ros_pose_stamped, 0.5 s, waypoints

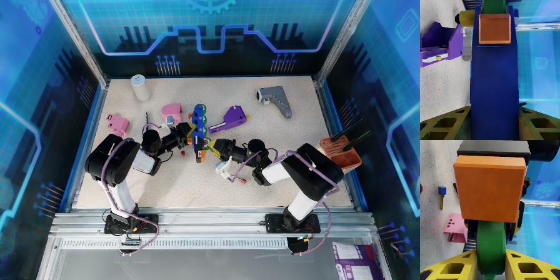R 264 -2 151, 38 92 -6, -3 8 100, 20. L 342 69 150, 55 -84 -1, 0 -1 100, 33. Camera -164 -8 951, 49 1 -87, 0 -100 -2
right_pose: {position: {x: 0.2640, y: -0.0019, z: 0.1511}, orientation: {x: 0.120, y: 0.718, z: 0.668, w: 0.155}}
right_gripper: {position: 0.0198}
left_pose: {position: {x: 0.3420, y: 0.0686, z: 0.1499}, orientation: {x: 0.682, y: 0.199, z: 0.204, w: 0.674}}
left_gripper: {position: 0.0326}

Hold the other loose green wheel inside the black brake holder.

right_pose: {position: {x: 0.2597, y: 0.0077, z: 0.1520}, orientation: {x: 0.113, y: 0.697, z: 0.694, w: 0.142}}
right_gripper: {position: 0.0061}
left_pose: {position: {x: 0.3351, y: 0.0627, z: 0.1490}, orientation: {x: 0.686, y: 0.189, z: 0.188, w: 0.677}}
left_gripper: {position: 0.0190}
